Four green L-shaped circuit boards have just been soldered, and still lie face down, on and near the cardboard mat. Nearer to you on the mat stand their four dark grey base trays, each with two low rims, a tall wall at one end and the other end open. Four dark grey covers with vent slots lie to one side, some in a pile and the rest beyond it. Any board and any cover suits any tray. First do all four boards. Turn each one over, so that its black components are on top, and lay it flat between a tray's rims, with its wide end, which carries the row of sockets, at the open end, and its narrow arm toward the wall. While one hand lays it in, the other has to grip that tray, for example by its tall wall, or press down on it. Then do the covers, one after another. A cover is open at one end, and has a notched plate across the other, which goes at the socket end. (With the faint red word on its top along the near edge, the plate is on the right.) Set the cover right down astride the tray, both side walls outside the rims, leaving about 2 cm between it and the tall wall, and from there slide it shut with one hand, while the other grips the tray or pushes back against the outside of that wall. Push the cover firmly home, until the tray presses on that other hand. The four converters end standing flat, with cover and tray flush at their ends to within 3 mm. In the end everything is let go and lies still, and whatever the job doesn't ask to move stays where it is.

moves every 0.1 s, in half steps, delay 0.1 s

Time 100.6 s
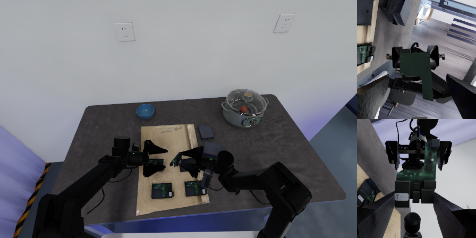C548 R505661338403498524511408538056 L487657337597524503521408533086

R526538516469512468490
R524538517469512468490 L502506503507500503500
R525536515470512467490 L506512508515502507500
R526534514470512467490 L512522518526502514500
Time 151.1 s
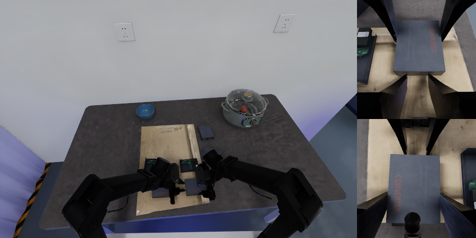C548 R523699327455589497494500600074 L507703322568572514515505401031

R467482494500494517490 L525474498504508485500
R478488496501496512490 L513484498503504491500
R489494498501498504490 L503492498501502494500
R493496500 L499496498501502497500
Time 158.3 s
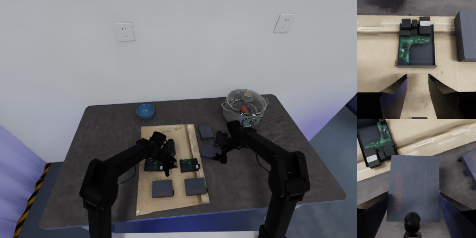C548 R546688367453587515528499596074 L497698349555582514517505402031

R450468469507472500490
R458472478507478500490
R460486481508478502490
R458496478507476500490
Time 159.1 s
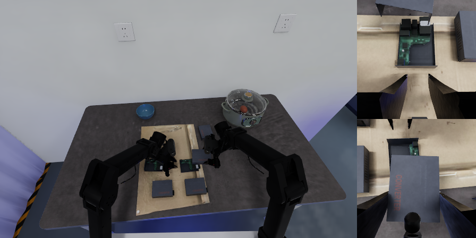C548 R531687358451587508502493600074 L497698349555582514517505402031

R478508489504488502490
R483504492503490501490
R487502495503492501490
R487502495503494501490
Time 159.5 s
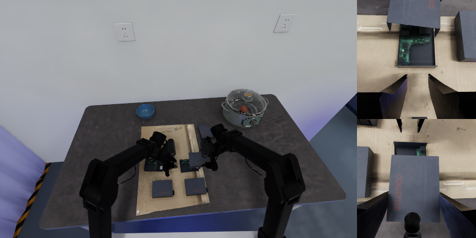C548 R528688356451587506496491600074 L497698349555582514517505402031

R488504496503494501490
R488506493503492501490
R489504495503494501490
R493500497
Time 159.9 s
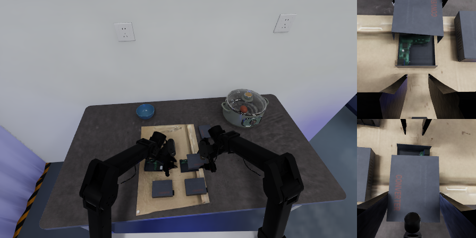C548 R526690355451587505493490599074 L497698349555582514517505402031

R496498501
hold
hold
R499496498
R500496500
hold
R498496501
R498496501
R500496500
R498496501
R498496501
R500496500
R498496501
R498496501
R498496501
R498496501
R498496501
R500496500
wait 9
R494506499 L504506502
R492510498499498503490 L505512504
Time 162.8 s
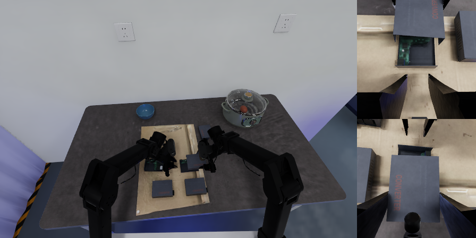C548 R525690355451587505492489599074 L497698349555583514517505402031

R490522500 L510520508501502502500
R488532496 L514522510
R488532496 L511518509
R486528497497498502490 L506512508
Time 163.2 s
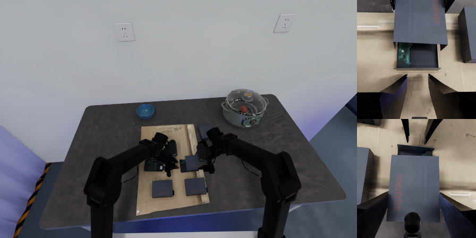C548 R524693355450586505491489599074 L499702349554583513516505401031

R490520500 L503504508
R493516497 L502502506
R496508501
R497506502
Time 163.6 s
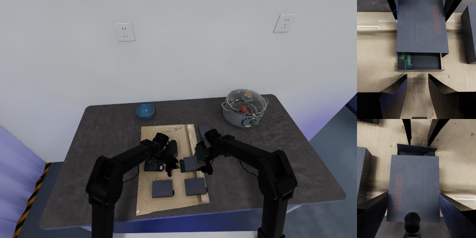C548 R522696355449586504490489599074 L500703350554583513516505401031

R498506501
R498504504
R498506504494500499490
R499510503492500498490
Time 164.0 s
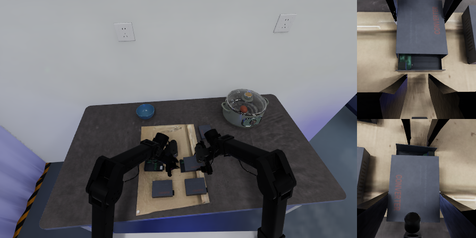C548 R522697356450586503490490599074 L500703350554583514516506401031

R503512501489500498490
R504514499486502497490
R504516499485502496490
R506518498485500496490 L502500499
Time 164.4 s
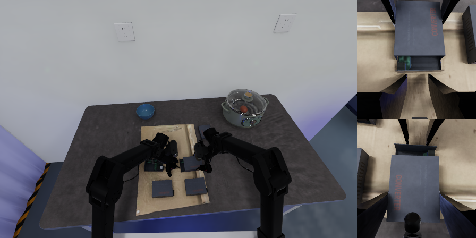C548 R522698357450587498490497599074 L500703350554583514516506401031

R506518498488500496490 L504500499
R508518497492500496490 L504500499
R507516495494500495490 L504500499
R507516495497502495490 L506500501
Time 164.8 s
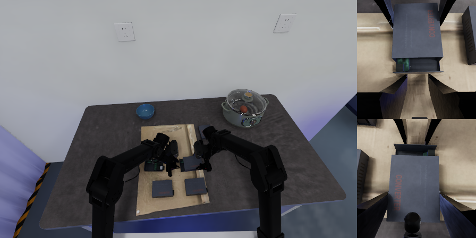C548 R521698358450586493490502599074 L500703350554583514515506401031

R508516494497502495490 L504500499
R508516494497502495490 L504500499
R503516493497502495490
R498516494497502495490
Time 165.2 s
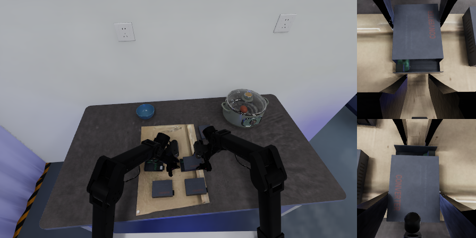C548 R521698358450586493490502599074 L501703351554583514515506401031

R493514493 L502498499
R486514490495500496490 L504498499
R482512491494500499490 L507498500
R482510491 L509498499499502498500
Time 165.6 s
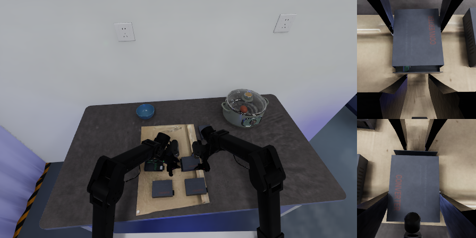C548 R519698357450586493489501599074 L501703351554583514516507401031

R480508489497500502490 L511494498499504496500
R478504489496498505490 L515490497500504493500
R474500486496496508490 L522486497502506489500
R470498484495494511490 L528482495504506488500
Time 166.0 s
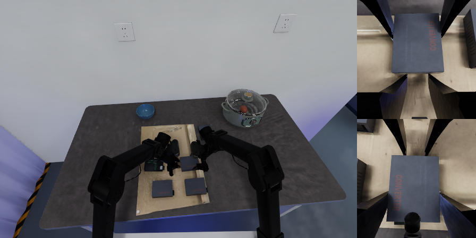C548 R518698357451587494490502600074 L501703351554583514516506401031

R467498484496494512490 L531480496503508486500
R462494483496492515490 L535478495504508485500
R458492481494492516490 L540474495505510482500
R455490480495490518490 L544472494504510481500
R452490479495490518490 L547470494505512479500
R451488478495490521490 L549468493505512479500
R451488478495490521490 L549468493505512479500
R451488478495490521490 L549470493505512479500
R451488478495490521490 L549470493504512478500
R451488478495490521490 L549470493505512479500
R451488478495490521490 L549468493505512479500
R451488478495490521490 L549470493505512479500
R451488478495490521490 L549470493505512479500
R451488478495490521490 L549470493504512478500
R458490481495490518490 L540474495505510482500
R464492483496492515490 L534478496504508485500
R476494490497494509490 L519486496503506491500
R489498495499498506490 L506494498502502496500
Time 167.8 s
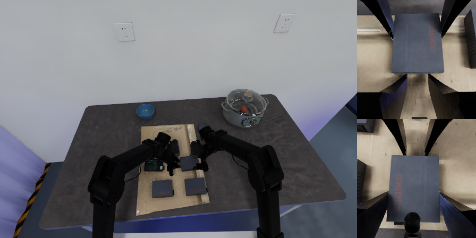C548 R518698358451587494491502600074 L501703351554583514516507401031

R492500496499498503490 L502496499501502497500
R496500498 L499498498500502500500
R496500498499498503514
R496500498498500501514
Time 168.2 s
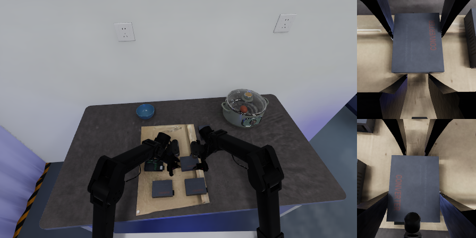C548 R518698358451587494490502599074 L501703351554583514516507401031

R496500498498500501512
R499504498
R501504497
R501504497
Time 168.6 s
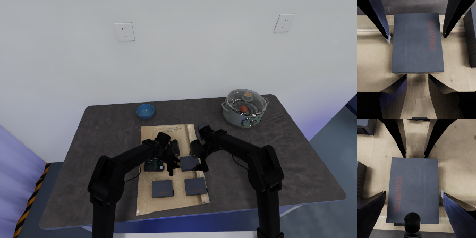C548 R517698358450586494490501599086 L501703351554583514515507401031

R501506497
R505490497 L494484499
R511476498 L492468498
R517464503499506498500 L467458498
R520462508499510498500 L444458497
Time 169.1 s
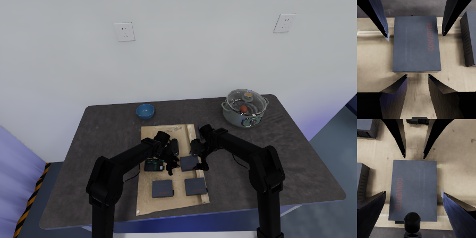C548 R517694358449586494490501599086 L500699351554583514515507401031

R516476506496510498500 L450472498
R516492513496516498500 L448484494498504501500
R518502519496526498500 L440488490497506499500
R520504525498530497500 L431486494
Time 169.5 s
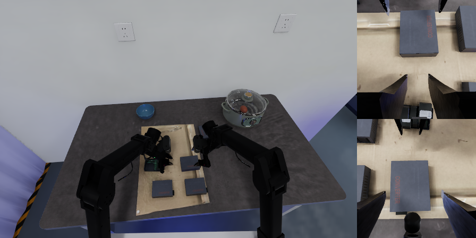C548 R520689360448586498497501600086 L490694351554583514514507401031

R520508530499532496500 L431486494500504500500
R521510531498532497500 L429488492500506500500
R520508530498532497500 L434490492500506500500
R520508530498532497500 L432498493497506499500
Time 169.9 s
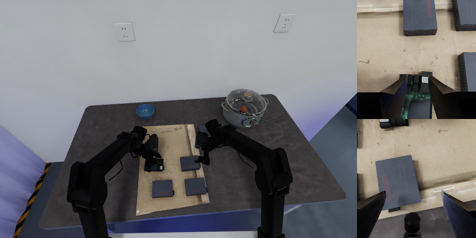C548 R523688365449586507516502599086 L476691351554583513513507401031

R521508531499534496500 L431500494499508498500
R521510531499534496500 L432504496499506498500
R523508533499536496500 L436520495497508499500
R522508536498536497500 L437530497497508499500
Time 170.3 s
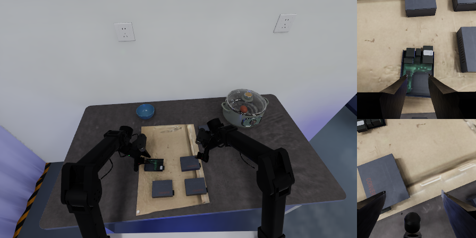C548 R527689371452586517537502593086 L461692351555583512510507401031

R521508531499532498500 L446530496497508499500
R522508536501536497500 L463524496499506498500
R527508542499544496500 L476522497499506498500
R529510546499548496500 L486516497
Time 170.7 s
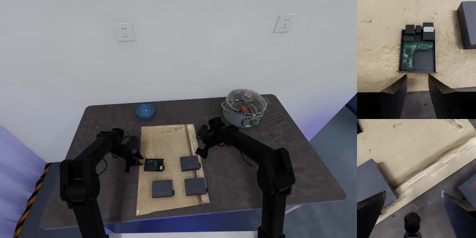C548 R530688376456586525553503585086 L453697351555583510507507400031

R531510549498550497500 L494508495
R529508550499550498500 L501500494
R529506550501550497500 L501500494
R531506549501550497500 L501500494
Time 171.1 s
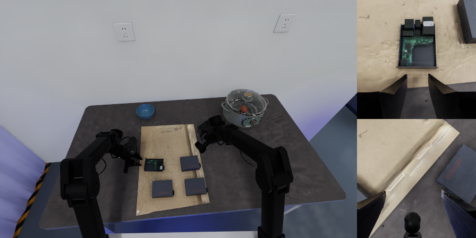C548 R535689383465587535575503566086 L451698352555583509505507400031

R531506549501550497500 L502500496
R533506548501548497500 L502500496
R531508542501544497500 L501500494
R526508531499534496500 L501502494
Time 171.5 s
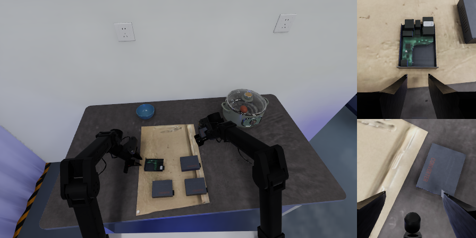C548 R539689391476587543590503543086 L451698352555583509505507400031

R521508524499530496500 L501502494
R519508521499526496500 L501502494
R519508521499524496500 L501502494
R517508518499520496500 L501502494
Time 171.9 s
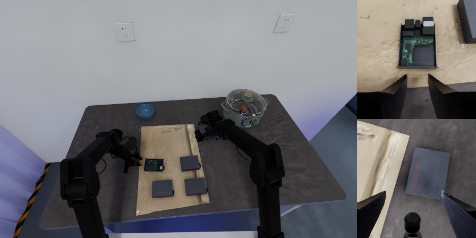C548 R542689395484587546596503527086 L451698352555583509505507400031

R517510515501518497500 L502500496
R517510515501518497500
R517508518499520496500
R515506514501514494500
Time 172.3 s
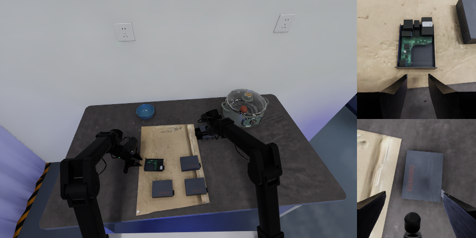C548 R543689397487587547598504520086 L451698351555583508505507400031

R513508505501508494500
R509508503501506494500
R509508503499506496500
R509508503499504496500
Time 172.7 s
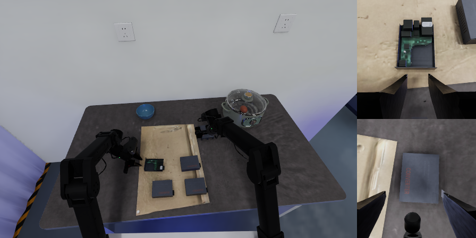C548 R544689397489588547599503516086 L451698351556583508505506400031

R509508503
R508508504
R508510504
R508508504
R508508504
R508508504
R508508504
R508508504
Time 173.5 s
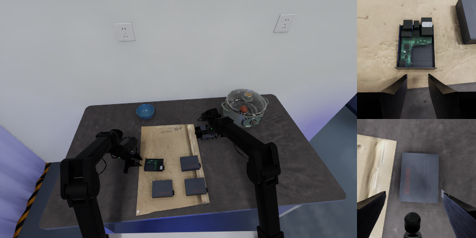C548 R544689397490588547599503516086 L451698351556583508505506400031

R507506503
R508504504
R508504504
R507504503
R507504503
R508504504
R508504504
R507504503
R507504503
R508504504
R507504503
R507504503
R512520514504506495500
R516532520505506494500
R516536520504506495500
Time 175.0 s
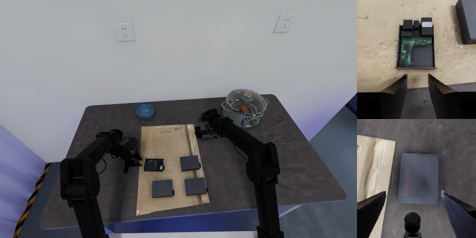C548 R545691399491587548599502515086 L452698351556583508505506400031

R512532518502504496500
R507526517
R506520515
R505514514
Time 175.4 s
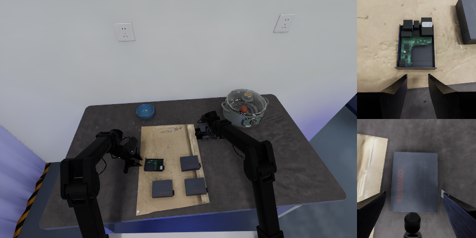C548 R545697401492588548599501514086 L452698351556583508505506400031

R505514514
R505512511
R505512511
R505514511
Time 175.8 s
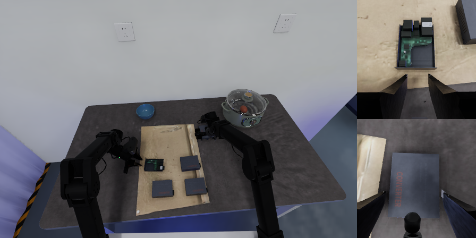C548 R545698402492587548599501514086 L452698351556583508505506400031

R504512509
R505508507502502496460
R506502505502502496460
R506502505502504496460
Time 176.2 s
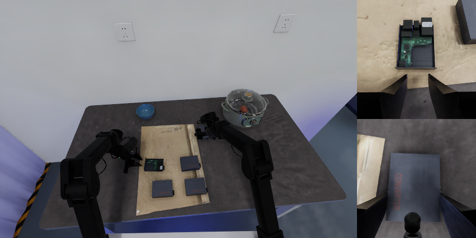C548 R545699403492587548599501514074 L452698351556583508505506400031

R506502505502504496460
R506502505502502496460
R508502504
R508502504
R506502505
R505502504
R505502504
R505502504
R506502505
R506502505
R505502504
R505502504
R505502504
R505502504
R505502504
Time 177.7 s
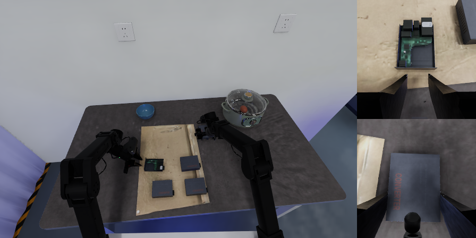C548 R545699403493587548599501514074 L452698351556583508505506400031

R505502504
R504502502
hold
hold
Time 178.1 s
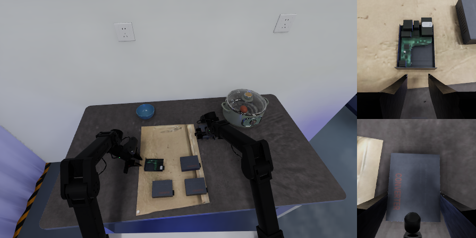C548 R546699404494587549599500513074 L452698351556583508505506400031

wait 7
R500480500
R502458499
R483440485500490500490
R464428476504480502490
R465444480504482502490
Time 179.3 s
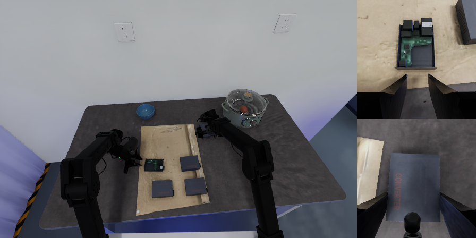C548 R546694402495588548599497515074 L452698351556583508505506400031

R455458473502476503490
R449466460501468502490
R455464466502472503490
R445462465502468503490
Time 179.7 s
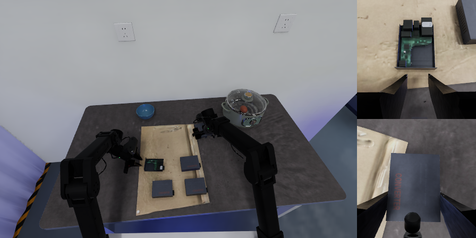C548 R538687397489587548595496530074 L452698351556583508505506400031

R440466459501464502490
R454472464501472502490
R447472461502468503490
R441472456502464503490
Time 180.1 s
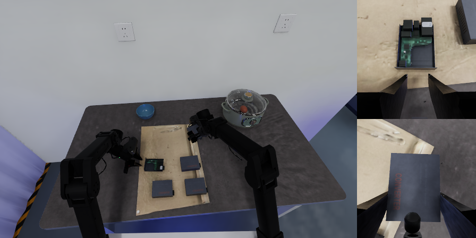C548 R529683391481587546588494547074 L452698351556583508505506400031

R452474465502472503490
R446476460502468503490
R442480455501464502490
R454482464499472503490
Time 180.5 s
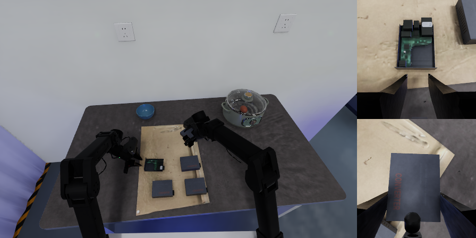C548 R519680384474587542576492565074 L452698351556583508505506400031

R446486460501468504490
R441488456502464503490
R452486465503472505490
R446490460502468506490
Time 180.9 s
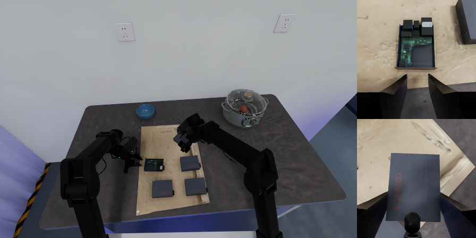C548 R510681377468588536562491578074 L452698351556583508505506400031

R441494456502464503490
R452494465501472504490
R447502458501470504490
R443510456501466504490
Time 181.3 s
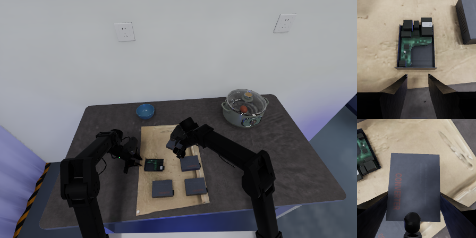C548 R502681372463587532549489587074 L452698351556583508505506400031

R451508463501470504490
R446510457499468506490
R446512457501466504490
R451512461499470503490
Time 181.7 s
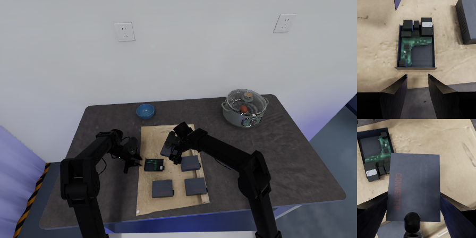C548 R494685366459588526532488594074 L452698351556583508505506400031

R452510462498472504490
R461504471499478506490
R466500475499480506490
R468496478498484508490
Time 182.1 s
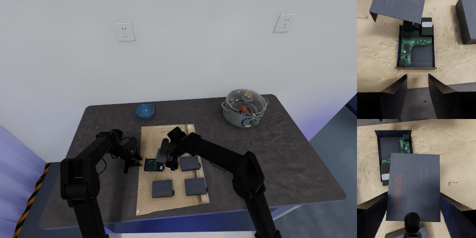C548 R487689360458589519517487598074 L452698351556583508505506400031

R471496479497486507490
R476494483497488507490
R479494483497488507490
R479492483497488507490
